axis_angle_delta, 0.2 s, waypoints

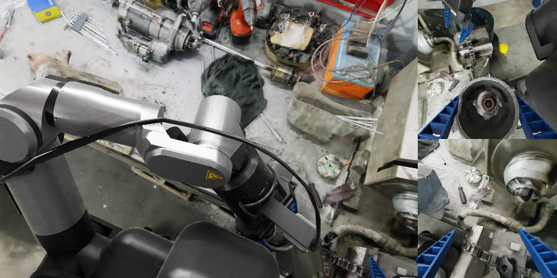R 244 -415 230, 54 20 -82, 37 -93 2, 101. L 192 -119 373, -19 -64 -75, -96 29 0, 78. Camera 141 10 996, 25 11 -96, 40 -92 0

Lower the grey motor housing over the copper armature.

left position: -0.1 0.0 -1.1; rotation: 0.77 0.06 -0.63 0.3; gripper: 3.7
